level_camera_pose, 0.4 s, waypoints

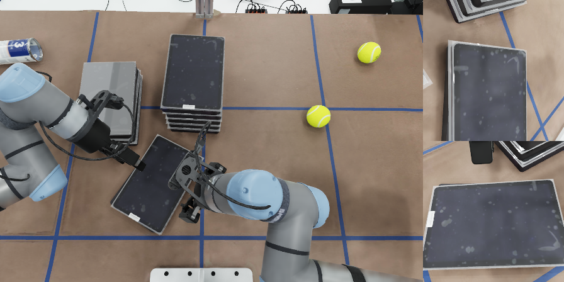R -36 699 124, -36 91 19, 50 2 87, 87. L -185 674 186, 52 81 -28, 71 -59 -38, 88. Camera 793, 2 94 35, 100 -2 0
R491675281464591519550502587087 L454669296552581472571441462088

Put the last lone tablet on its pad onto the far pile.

R489683279465592519546499589087 L454673297552581472571441462088
